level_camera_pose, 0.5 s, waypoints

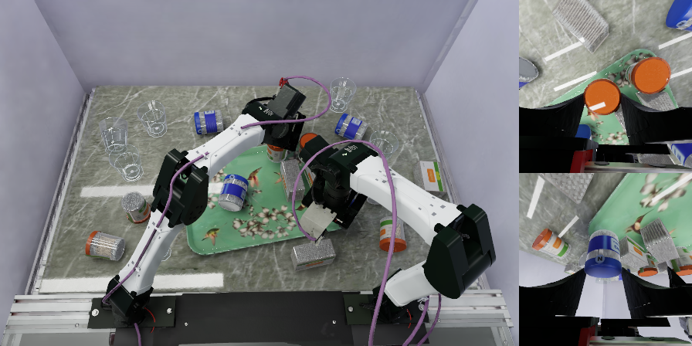R 216 831 430, 10 99 10, -81 2 58, 70. L 70 868 630, 19 80 57, 94 1 -33, 67. Camera 962, 2 86 51, 100 -2 0
R554708357510599510419502558070 L518717407519580557594501467067

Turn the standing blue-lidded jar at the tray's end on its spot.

R553709359508599514415500552029 L518717406519579558595501467026
